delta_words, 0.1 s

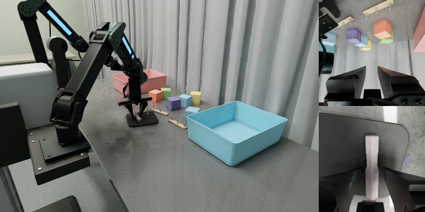R -117 445 936, 1 100 0, -91 0 -41, 38. L -198 250 1113, 82 53 20, -24 1 97, 23. Camera 470, 0 39 92, 100 1 0

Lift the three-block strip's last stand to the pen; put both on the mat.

R left 1 up 8 near 1 tipaway 0 open 1 L open 1
